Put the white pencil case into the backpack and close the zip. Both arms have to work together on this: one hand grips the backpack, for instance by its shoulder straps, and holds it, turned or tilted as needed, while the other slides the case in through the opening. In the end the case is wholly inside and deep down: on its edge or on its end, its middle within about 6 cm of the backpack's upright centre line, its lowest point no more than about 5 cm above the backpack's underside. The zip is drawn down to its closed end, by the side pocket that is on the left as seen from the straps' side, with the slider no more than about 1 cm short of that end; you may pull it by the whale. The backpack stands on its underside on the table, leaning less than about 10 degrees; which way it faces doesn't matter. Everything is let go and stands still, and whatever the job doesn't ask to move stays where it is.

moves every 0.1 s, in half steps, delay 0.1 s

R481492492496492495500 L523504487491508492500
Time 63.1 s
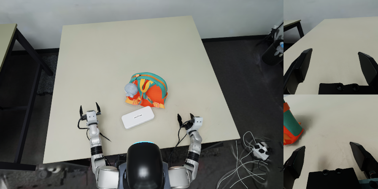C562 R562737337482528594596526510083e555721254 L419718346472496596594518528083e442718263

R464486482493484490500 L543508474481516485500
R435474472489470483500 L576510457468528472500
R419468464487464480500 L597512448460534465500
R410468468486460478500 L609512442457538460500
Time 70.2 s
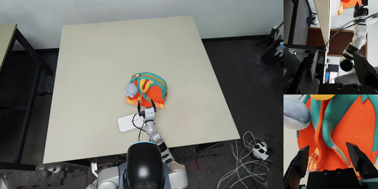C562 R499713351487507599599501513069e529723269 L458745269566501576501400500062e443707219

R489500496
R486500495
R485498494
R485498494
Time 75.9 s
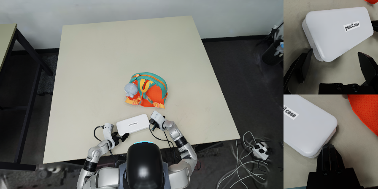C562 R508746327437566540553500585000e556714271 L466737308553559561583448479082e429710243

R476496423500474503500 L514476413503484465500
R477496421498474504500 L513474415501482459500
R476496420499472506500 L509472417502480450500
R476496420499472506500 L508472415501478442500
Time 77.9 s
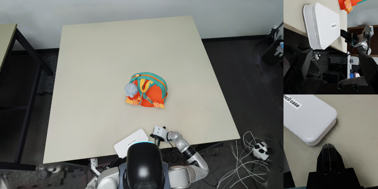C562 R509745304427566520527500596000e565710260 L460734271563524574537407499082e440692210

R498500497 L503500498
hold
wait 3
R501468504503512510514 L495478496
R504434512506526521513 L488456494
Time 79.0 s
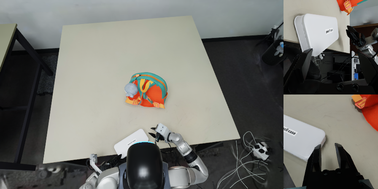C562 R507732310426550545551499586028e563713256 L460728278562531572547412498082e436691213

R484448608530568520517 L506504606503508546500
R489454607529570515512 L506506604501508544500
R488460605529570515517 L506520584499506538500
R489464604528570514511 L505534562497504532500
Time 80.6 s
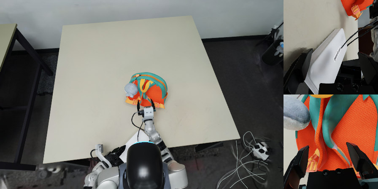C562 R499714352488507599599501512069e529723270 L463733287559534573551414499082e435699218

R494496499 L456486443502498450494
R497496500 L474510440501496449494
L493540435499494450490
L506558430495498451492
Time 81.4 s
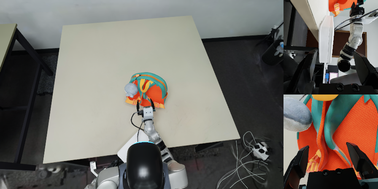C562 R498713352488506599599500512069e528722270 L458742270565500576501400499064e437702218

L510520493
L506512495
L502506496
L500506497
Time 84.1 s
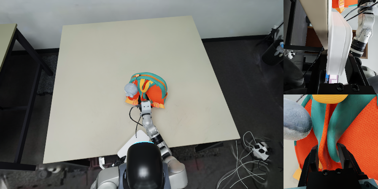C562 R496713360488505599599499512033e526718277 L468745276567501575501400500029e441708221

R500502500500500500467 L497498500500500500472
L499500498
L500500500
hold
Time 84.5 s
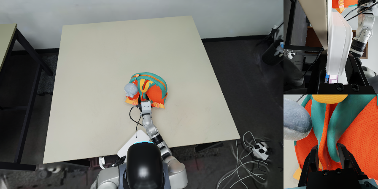C562 R496713360488505599599499512033e526718277 L468745276567501575501400500029e441707220

hold
R504500489498490501490 L490480500
R509498478498482501490 L482460499
R512496460498470501490 L456428506509502508490
R517496454500464500490 L437408516519504515490
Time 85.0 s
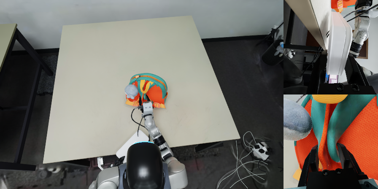C562 R497713358481505598598500519033e529720275 L466741275567502574502400500029e439704219

R518494448498460501490 L414396526532506526490
R522494450498460501490 L406392532539508531490
R525494451500460503490 L406390542542508536490
R523492452500458503490 L415390547544508537490
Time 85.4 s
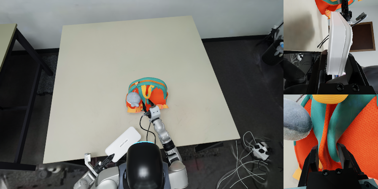C562 R501713348458506591591499542033e540722270 L452725278571501570517403484029e431694219

R525492453501460504490 L436400552543510540490
R529492455500460503490 L452412552543514546490
R529492455501460504490 L467424553542518551490
R529492455501460504490 L476432554543520553490
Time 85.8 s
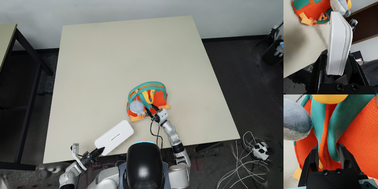C562 R505713339437507577577499563033e550720265 L442709286577504564536415461029e423685224

R529492462501466504490 L484436558544522557490
R531494468501470504490 L488440560542522558490
R526496478501478504490 L490440563542522558490
R523496485501484504490 L492440565542520558490
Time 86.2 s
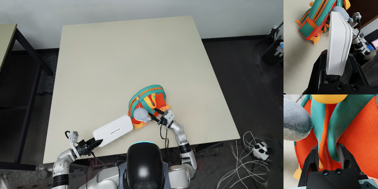C562 R509713332421506561561500579033e556718264 L441698295584516552550440437029e418680232

R517496492500492503490 L493438566545520559490
R514496499 L492436569545520556490
R512496503 L493438566542518551490
R512496503 L491442560538516546490
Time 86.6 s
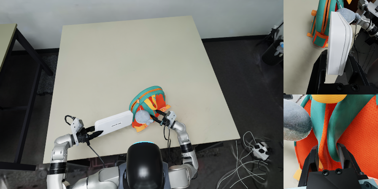C562 R510713330417505556556500583033e557717264 L443688305584533543552473419029e416674243

R512496503 L490452546532510536490
R512496503 L489458539528508526490
R511496504 L490470526519502515490
R508498504 L492476519516500508490
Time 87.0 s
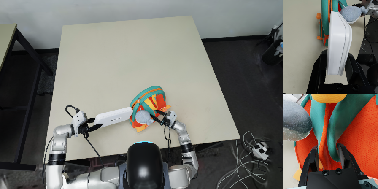C562 R511713330417505556556501583033e557717264 L444682311580544541548494412029e416668250

R505498504 L491480512512496503490
L493480510511496501490
L494480512511496501490
L494478512511498501490
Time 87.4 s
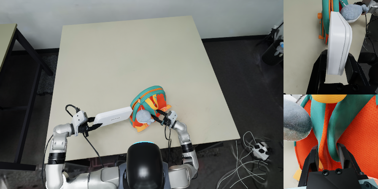C562 R511713330417505556556501583033e557717264 L443682312580544541547496412029e416667250

L495484509508498501490
L496490505
L500494503
hold
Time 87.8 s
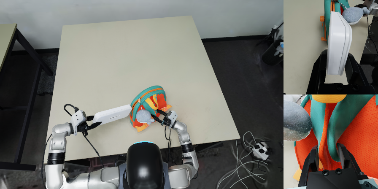C562 R512713330418505556557501582033e557717264 L443680313579543543548499412029e416667250

hold
hold
hold
Le495528506
Le492556516
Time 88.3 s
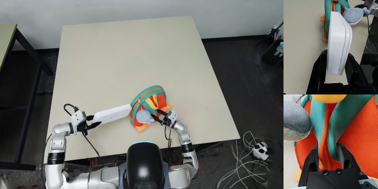C562 R512713330418505557557501582033e557717264 L443679313579542544548501412029e416668251

L500512497e492574526
L496534495485498504490e498574534
L496530498487496503490e506576544
L497526500487496503490e513574553
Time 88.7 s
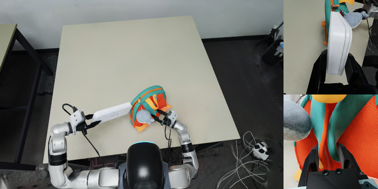C562 R512713330418505557557501582033e557717264 L443677313580540545547504412029e415678255

L501520502490498500490e518570559
L504510505493498498490
L506500508
L509494505
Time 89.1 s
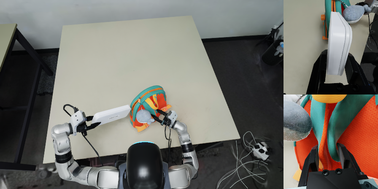C562 R512713330418505557557501582033e557717264 L442681313578545543549500413029e417687260

L510490503504502495490
L507492502
L502494503
L501496502
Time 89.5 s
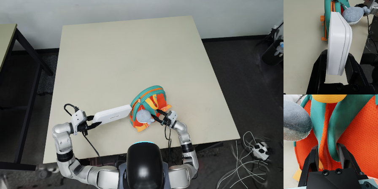C562 R512713330418505557557501582033e557717264 L443680313579543543548499412029e417688262

hold
hold
hold
hold
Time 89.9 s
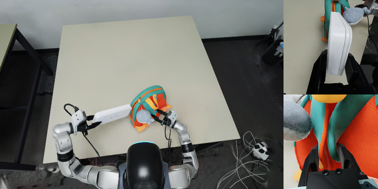C562 R512713330418505557557501582033e557717264 L443680313579543543548500412029e418689263

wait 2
L511506504500498500490
L520512507502496499490
L536522510500492497490
L546530510499492496490e506522498
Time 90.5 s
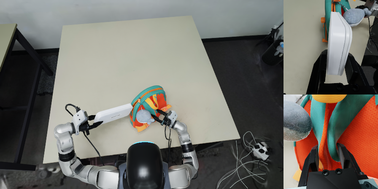C562 R512713330418505557557501582033e557717264 L445681314579542545550500413029e418690263

L552530515497494500490e506516505
L556528517
L561532526494502502490
R496500495 L563540532494502505490
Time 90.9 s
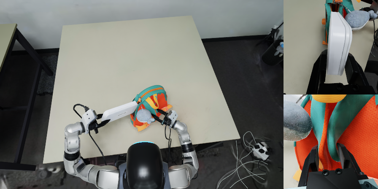C562 R512713331419505558558501581033e557717264 L453685317577541549553501416029e420694266

R496500495 L572548538492502509490
L579556543490500510490
L580560545490500513490
L576566543490500513490
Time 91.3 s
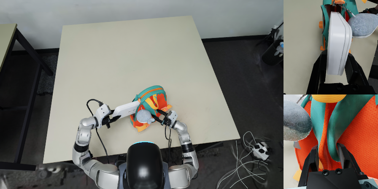C562 R512713330418505557557501582033e557717263 L466691325576545547553499415029e426697275

L562566535490500513490
L552564528491500512490
L541556521494500512490
L535550519496502511490
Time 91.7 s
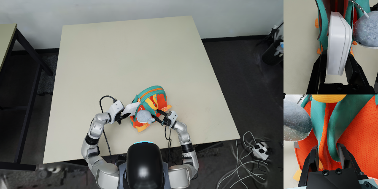C562 R512713330418505557557501582033e557717263 L477702331573552544553497415029e433700281

L527536515499502508490
L521526514499502506490
L515512509502502503514
L509502505504502502510
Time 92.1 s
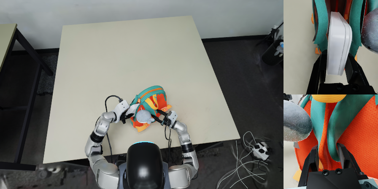C562 R512713330418505557557501582033e557717263 L481708333571557542553497415029e436701283

L507496502504500502507
L506498501
L504498499
L504498499
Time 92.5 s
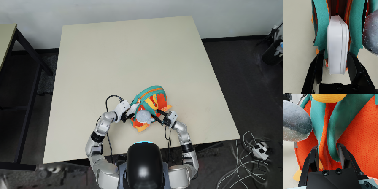C562 R512713330418505557557501582033e557717263 L482708334570557543553498415038e436701283

L483478488
L461458475
L456452469
L464458467
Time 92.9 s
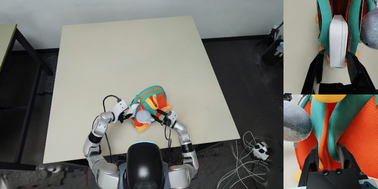C562 R512713330418505557557501582033e557717263 L477704332569558545554501416038e434699283

L480476477496502495468
L491490489498502497468
L499500496498502497481
L499502496
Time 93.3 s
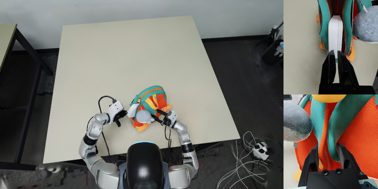C562 R512713330418505557557501582033e557717263 L474700329570557544553501415004e430697281

L498502497
L498502497
L498502497497500500505
L499502498497500500505
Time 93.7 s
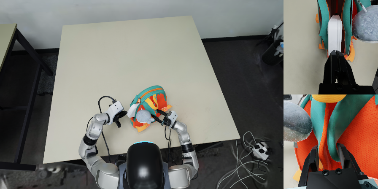C562 R512713330418505557557501582033e557717263 L474700329570557544553500415001e430697281

hold
hold
hold
hold
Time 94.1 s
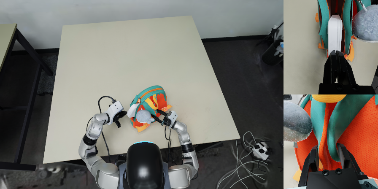C562 R512713330418505557557501582033e557717263 L474700329570557543553499415002e430698280

L510508507506500488500
L520516513515500476500
L533524523523498465500
L538520534529496462500
L544520537523496477500
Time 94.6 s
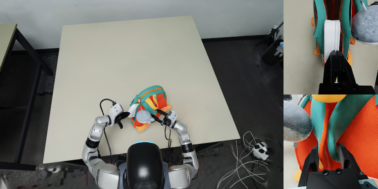C562 R512713330418505557557501582033e557717263 L478705329579543545552494415002e433705277

L542520536514498492500
L536522528507500502500
L533520520
L509504505
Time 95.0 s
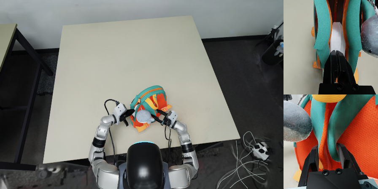C562 R512713330418505557557501582033e557717263 L484709335581533549553496415002e438710276

L490490490
L466476478
L456468469
L462468471
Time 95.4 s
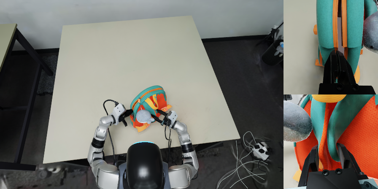C562 R512713330418505557557501582033e557717263 L480709333579535550554498416002e437710275

L473472475
L488482484
L495490491
L504496495
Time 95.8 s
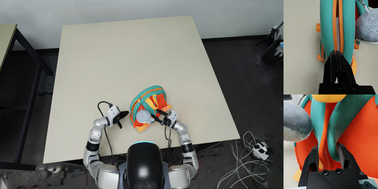C562 R512713330418505557557501582033e557717263 L475705330580534550554498416002e433708272

L503498498
L503498498
L503498498
L503498498
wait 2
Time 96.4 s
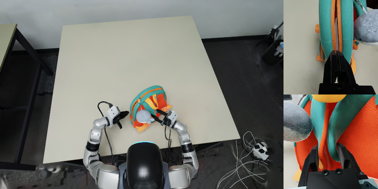C562 R512713330418505557557501582033e557717263 L475704330580533550553498415002e433708272

hold
hold
L503498490515506506513
L504494482530510512513
L506488472554516521531
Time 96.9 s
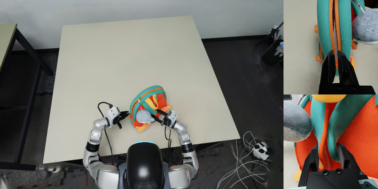C562 R512713330418505557557501582033e557717263 L476704328581532549552502414010e432709270

L508482468569520528525
L517478467577524531529
L524476469580524535518
L530482474578520536519
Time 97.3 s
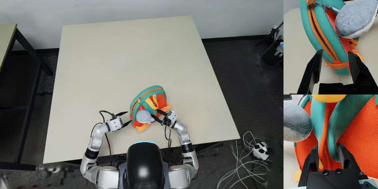C562 R512713330418505557557501582033e557717263 L478702322582526551538541417049e430710263

L533484477578518536511
L537488479578518536515
L538490481578518536510
L541494484576516537515
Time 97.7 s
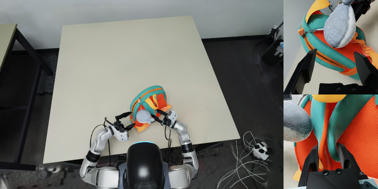C562 R512713330418505557557501582033e557717263 L483700317583519552518580442070e430711260

L541500488574516537510
L551504504548510523500
L562506515523506510500
L559508525505500504495
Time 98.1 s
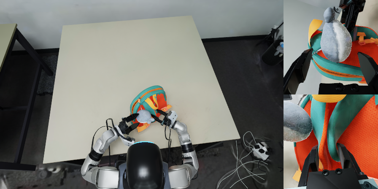C562 R512713330418505557557501582033e557717263 L491699316585513551500597476081e432712262

L550514529500498503495
L537516525
L531512521
L519508511498500501460
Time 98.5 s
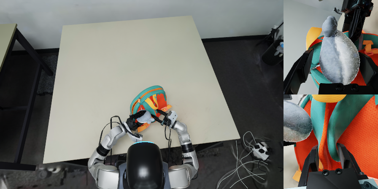C562 R512713330418505557557501582033e557717263 L500700320585513551499597477077e438714269

L509506505498500501460
L503504500500500503460
L501500502501500502460
L503500500501500502460
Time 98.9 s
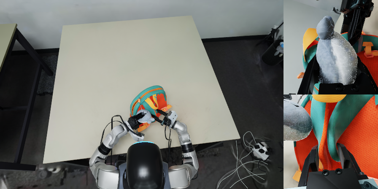C562 R512713330418505557557501582033e557717263 L501701321585514551498597476044e439714270

L503500500502500499460
L503500500502500499460
hold
hold
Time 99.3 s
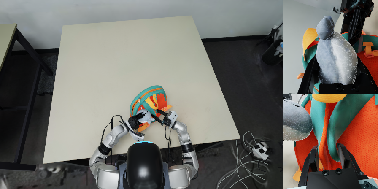C562 R512713330418505557557501582033e557717263 L501701322585514551498597476044e439714270

hold
hold
L482492493494498499490
L465486487490498497490
L440480481481496495490
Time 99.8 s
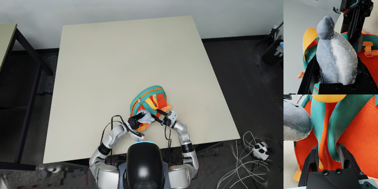C562 R512713330418505557557501582033e557717263 L500701321585515551498597476044e438714269

L427480480475496491490
L421494490459492483490
L422506500448490475490
L434526506440488471490
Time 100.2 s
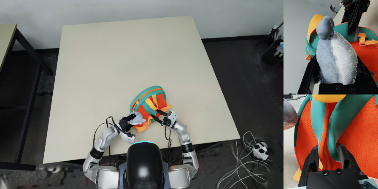C562 R511713330417505556556501583033e557717263 L488699319584518551505591460044e432712264

L442538507438486469490
L455554504437484470490
L463566501434484470490
L473574498437484470490
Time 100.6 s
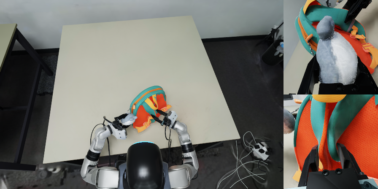C562 R511713330417505556556501583033e557717263 L479705320583522551524569432044e431712259

L478578497442484471490
L485580497446486473490
L488584494449488473490
L491582495455488477490
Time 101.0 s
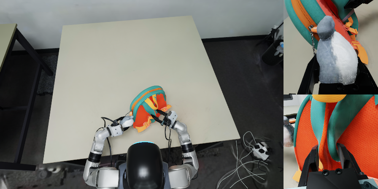C562 R511713330417505556556501583033e557717263 L476716321583523551540540417044e434715256

L490578493460490480490
L490568493473494488490
L491564492482496493490
L491556492488496497490
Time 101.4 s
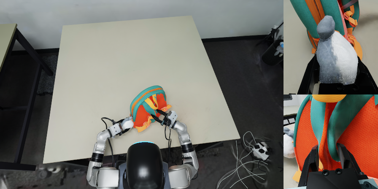C562 R512713330418505557557501582033e557717263 L476727321583522551547520414044e437717255

L491550492488496501490
L490540493490498503490
L490538493486498505490
L492520493486496505490
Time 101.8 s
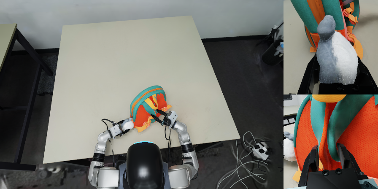C562 R512713330418505557557501582033e557717263 L476729321584519551547520414044e438718255

L496502495486496505490
L495504496486496505490
L495506496490498503490
L495508496493498500490
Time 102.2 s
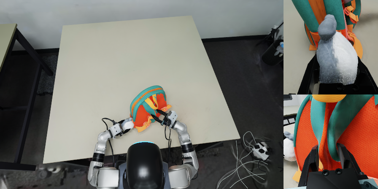C562 R512713330418505557557501582033e557717263 L476729321583523551548517414044e438717255

L495510496494498502490
L495508496
L495508496
L495508496
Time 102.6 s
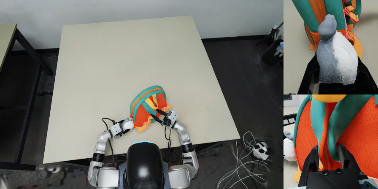C562 R512713330418505557557501582033e557717263 L476729321583524551548517414044e438717255

L495508496
L496506498
L496506498
L496506498
